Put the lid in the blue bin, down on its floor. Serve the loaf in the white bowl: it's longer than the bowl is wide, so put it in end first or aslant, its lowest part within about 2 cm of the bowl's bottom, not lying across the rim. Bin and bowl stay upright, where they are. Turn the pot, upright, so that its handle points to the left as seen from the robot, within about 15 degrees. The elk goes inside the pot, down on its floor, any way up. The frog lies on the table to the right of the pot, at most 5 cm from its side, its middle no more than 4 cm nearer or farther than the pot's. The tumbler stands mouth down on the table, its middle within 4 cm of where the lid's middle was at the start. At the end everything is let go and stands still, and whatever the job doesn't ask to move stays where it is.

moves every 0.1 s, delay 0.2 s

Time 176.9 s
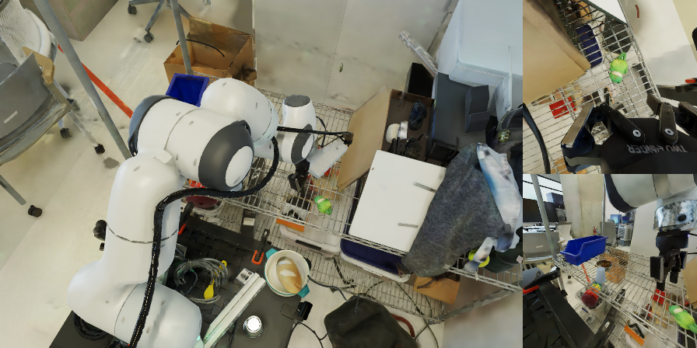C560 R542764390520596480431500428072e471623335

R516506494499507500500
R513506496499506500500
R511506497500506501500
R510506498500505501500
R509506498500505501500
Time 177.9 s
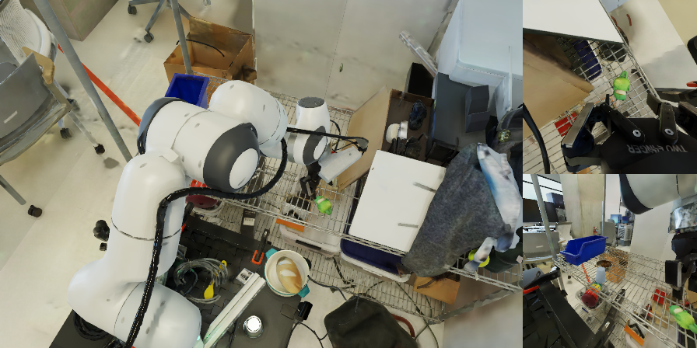C560 R551764385520595475423500436072e474626336

R500506502501502502500
R500506502
R500506502
R500505502
R500504502
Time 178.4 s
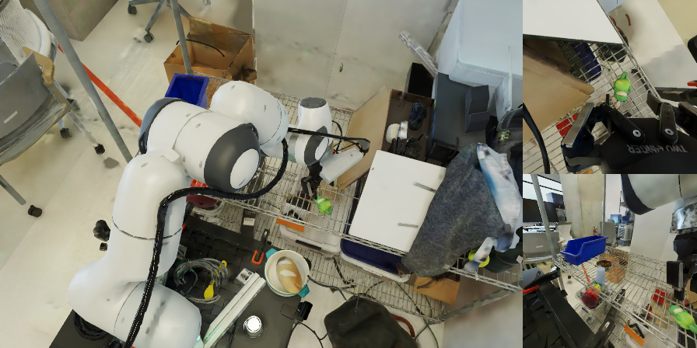C560 R551765385520595475422500437072e474626336

R500502501
hold
hold
hold
hold
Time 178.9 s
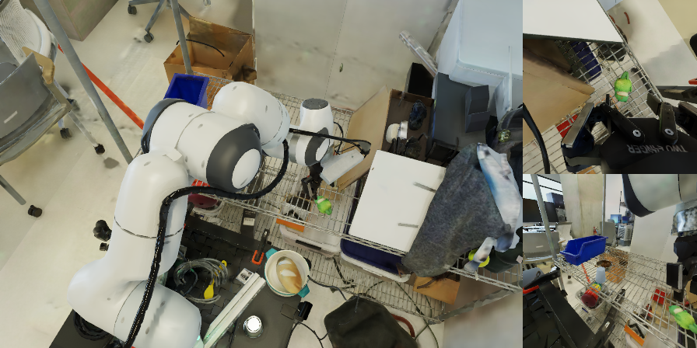C560 R551766385519595475422499438072e475627337

hold
hold
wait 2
R501509498500504500500
R504520496500508500500
R507532494500509500500
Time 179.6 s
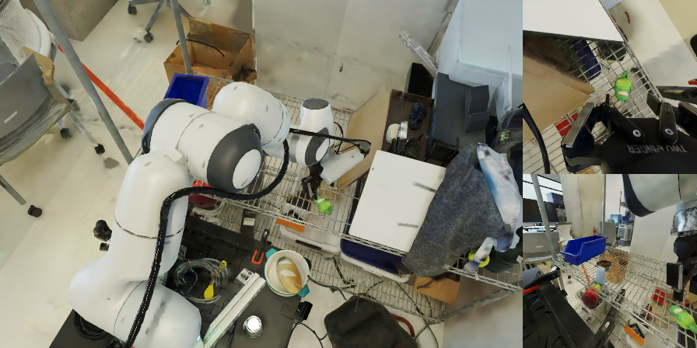C560 R551766385518595475422499438072e476628337

R510542493500510499500
R511545494500508498500
R511544496501506497500
R510536499501504497500
R509528501502503497500
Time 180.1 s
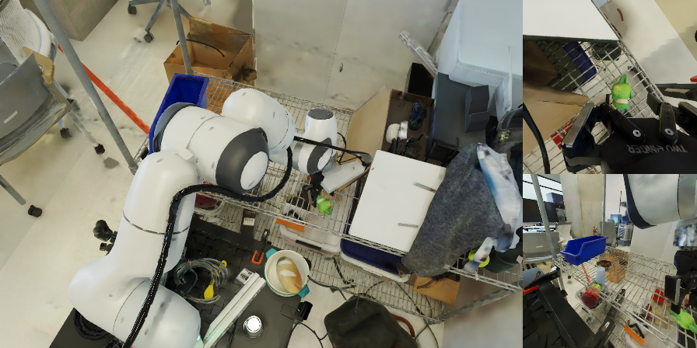C560 R552777381514595473417496444072e478634339

R508518503502503497500
R507511505502502497500
R506506505502502497500
R505505505502502497500
R504504505502502497500
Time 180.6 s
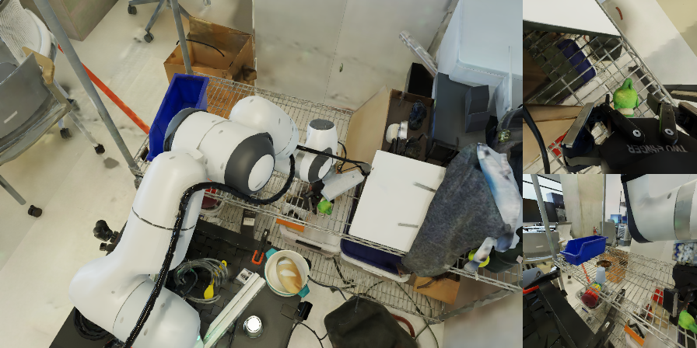C560 R554784380514595472417496445072e481639341

R504505504502502497500
R503504503501502497460
R502504502501501498460
R502502501500500499460
R501500500500500499460
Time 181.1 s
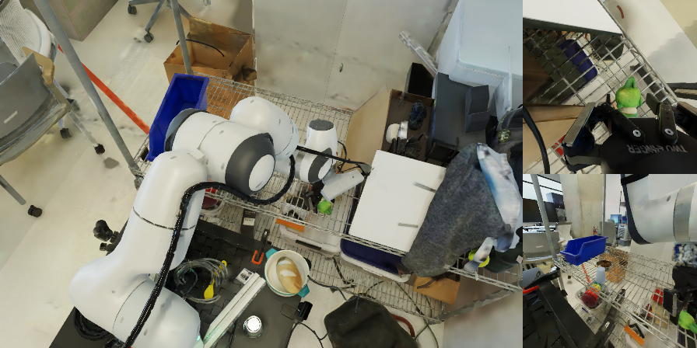C560 R554785381515595474416498446059e481640342

R500498498499500499460
R499499498499500500460
R499499497499499500460
R499499497499499500460
R499499497
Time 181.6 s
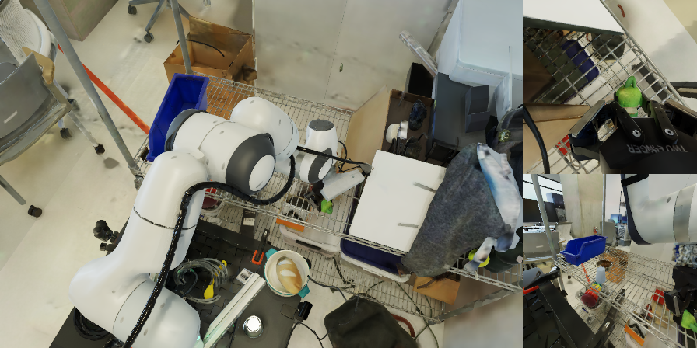C560 R555784381515595474415499447044e481640342

R499499497
R499499497
R499499497
R498488499
R497478500
R496466501
R495456502
R494461499
R493470495
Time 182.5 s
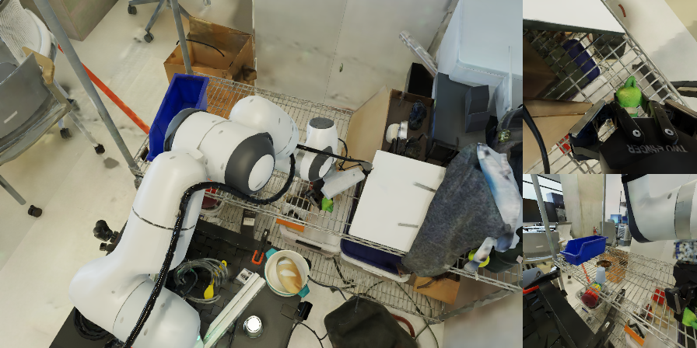C560 R555780383516596475415500447044e480638341

R492482492
R493489490
R494492490497499501490
R494491491
R495491493
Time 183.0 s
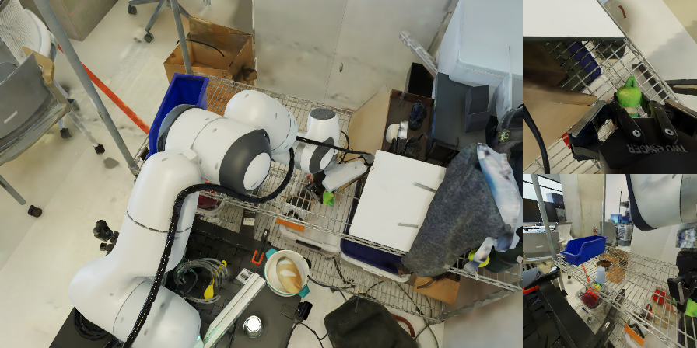C560 R555775384516596475415500447044e479634340

R496492496
R498494497
R499497498
hold
R501502500
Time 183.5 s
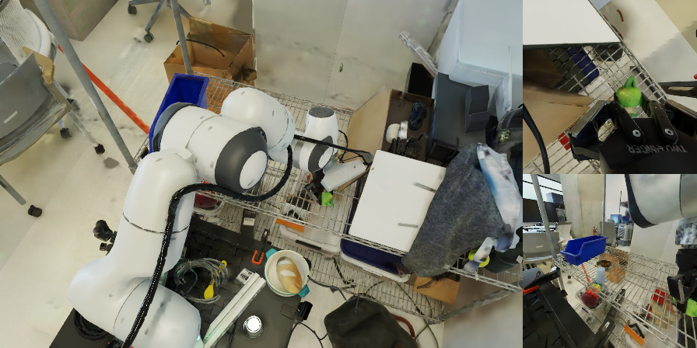C560 R553773382516595473416499446044e477632339

R501503501
R501502502
R501502502
R501502502
R501502502
R501502502
R501502502
R491502508
R481502514
R469502521
R460502525
R455502525
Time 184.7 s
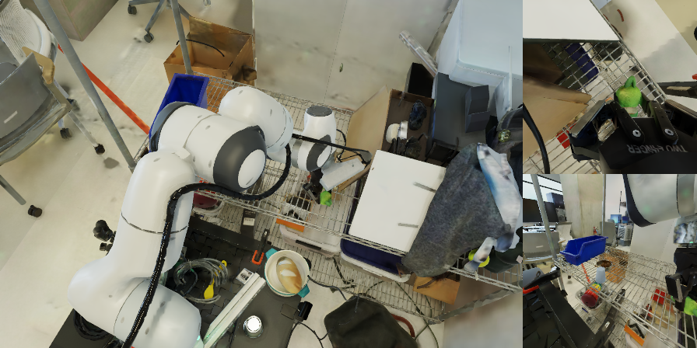C560 R550773385516595474417498444044e475632340

R454502524500503500490
R455500523500504500490
R455499522501504500490
R456499522501504500490
R455498521501504500490
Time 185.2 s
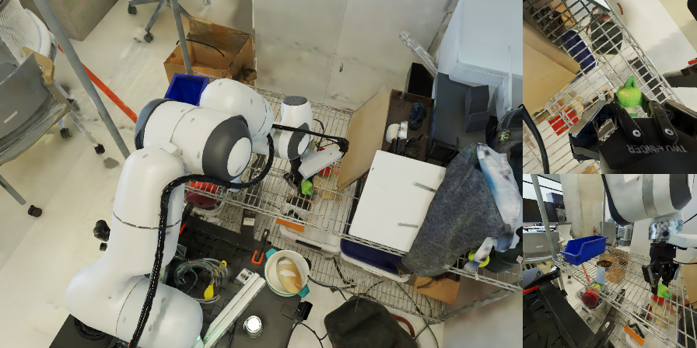C560 R535774395517595474418499443044e469632343

R455498521500504500490
R454497522500504501490
R455497523500504501490
R456496524501505501490
R457496526501505501490
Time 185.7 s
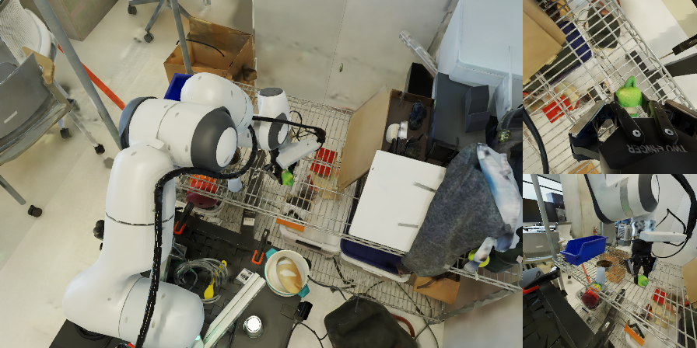C560 R519775404517595473418499443044e462632346

R457496526501505501490
R456497527500505501490
R456498528500505500490
R459502527500505500490
R463506525501504500490
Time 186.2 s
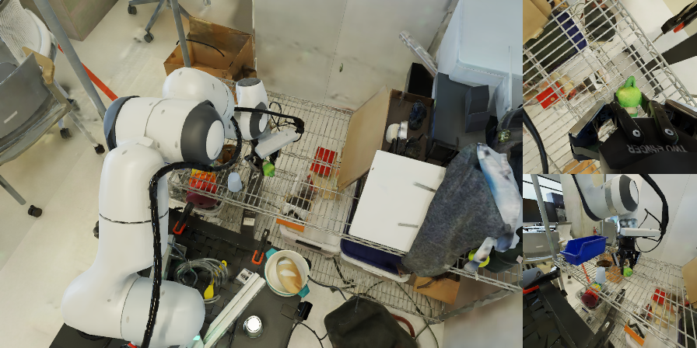C560 R503773413517595474418499443044e456632347

R471509521500504501490
R481516515500504501490
R489520511500505501490
R494521509500505500490
R496520508500505500490
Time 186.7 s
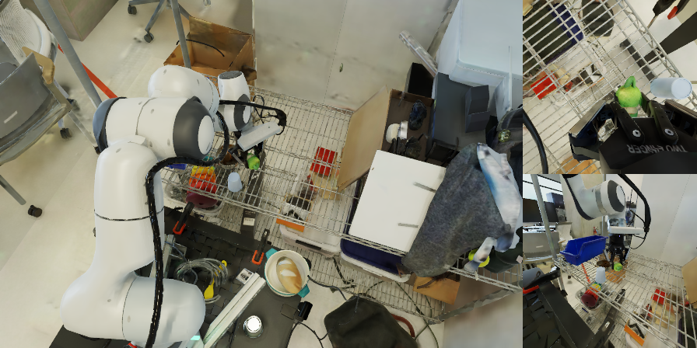C560 R493775418517595474418499443044e452635349

R495518509501504500490
R495516509501504501490
R495515509502504501490
R496514509502504501490
R497513509502504500490
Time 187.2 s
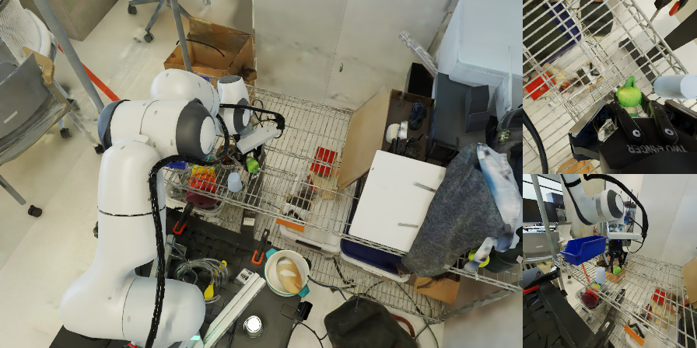C560 R492780418517594472418498443044e452638352

R497511510503504500490
R497510510503504500490
R497508509503504501490
R497507509503504501490
R497506509503504501514
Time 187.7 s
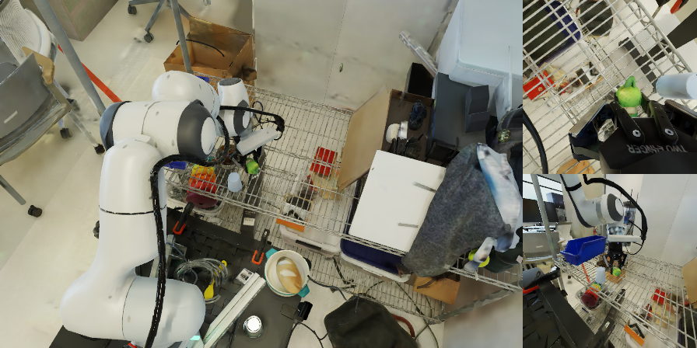C560 R493782418517594472418498443044e452640352

R497506509503504501514
R497505507502503500514
R499504505501502500509
R500503503
hold
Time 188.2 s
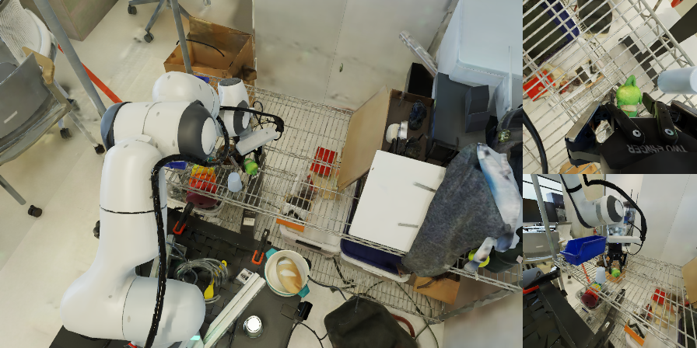C560 R492783420517595473416499446058e452641353

hold
hold
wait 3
R499499499
R499499499
hold
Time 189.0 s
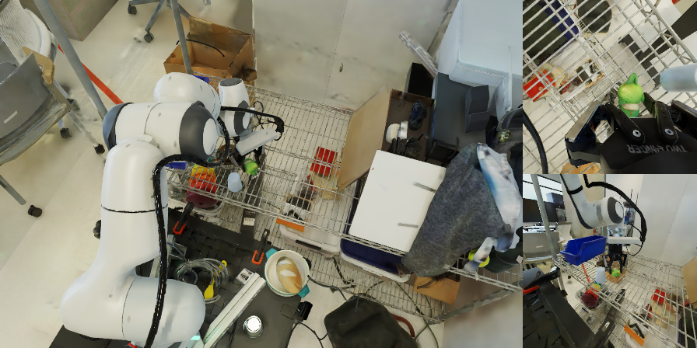C560 R492784421516595474416499446058e452641353

R500499499
R500498499
R500498499
R500498499
R500498499
R500498499
R500498499
R500499499
R500498499
R500499499
R500490499
R500481498
R500469498
R500460496
R500454494
R500453491
R500453490
R501454489
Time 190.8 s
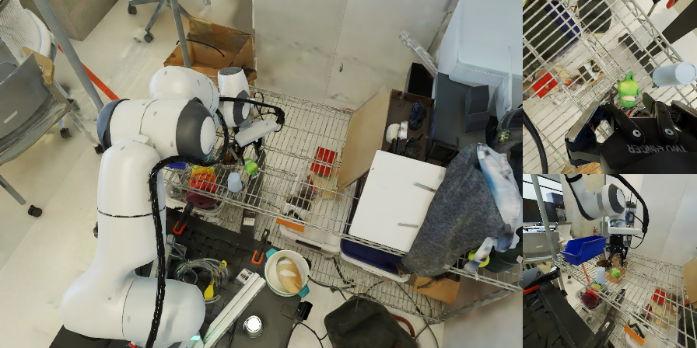C560 R492771423515595475415500447058e452635350

R501458489
R501462489
R500475489
R500487489
R500496490
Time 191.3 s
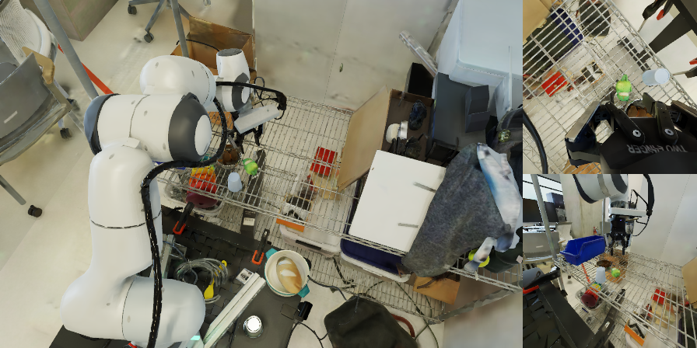C560 R492756423515596475415499448058e451627345

R501501491
R501501492
R501500493
R501500494
R500499496
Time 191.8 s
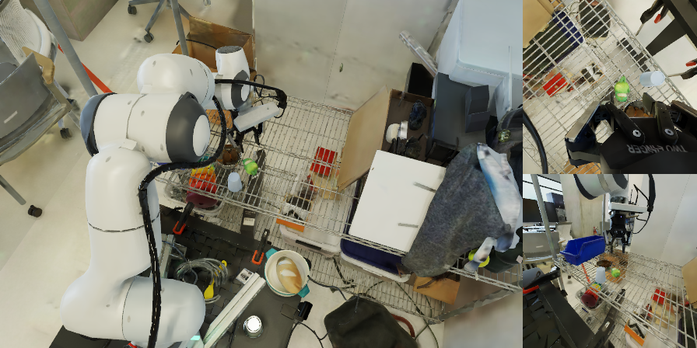C560 R492755421515595474415499447058e451625343

R500499498
hold
hold
hold
hold
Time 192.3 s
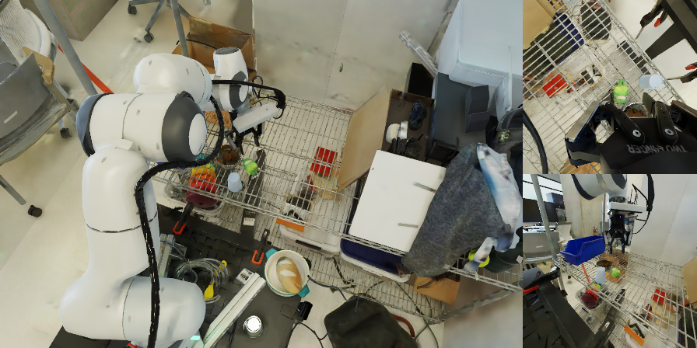C560 R492755420516595473416499446058e450625343

hold
hold
R500501502
R500501502
R500501502
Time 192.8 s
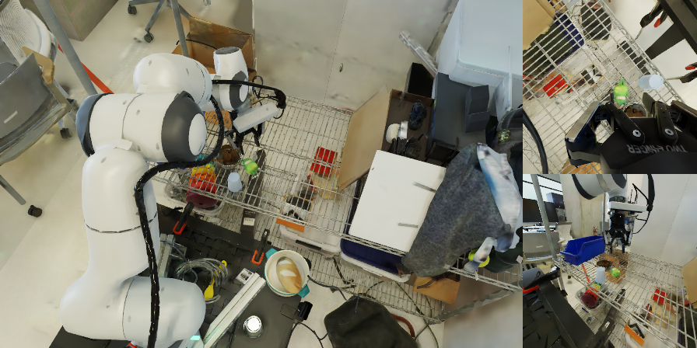C560 R492755420516595473416499446058e450625343

hold
hold
hold
hold
hold
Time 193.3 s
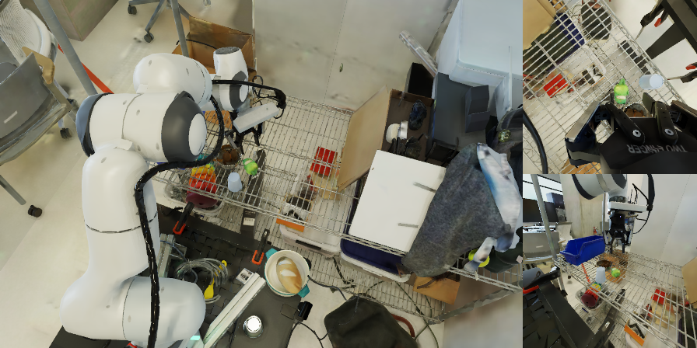C560 R492755420516595473416499446058e450625343

hold
hold
hold
hold
hold
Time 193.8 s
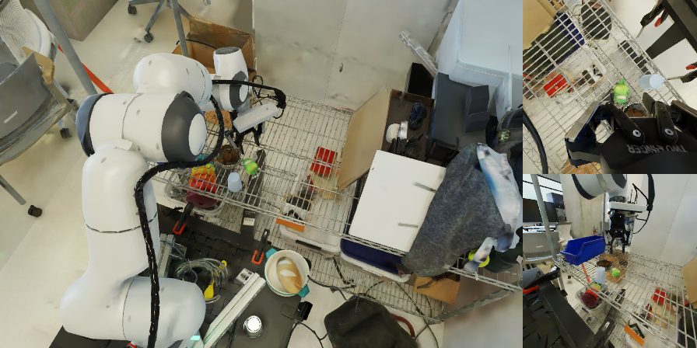C560 R492755420516595473416499446058e450625343

done
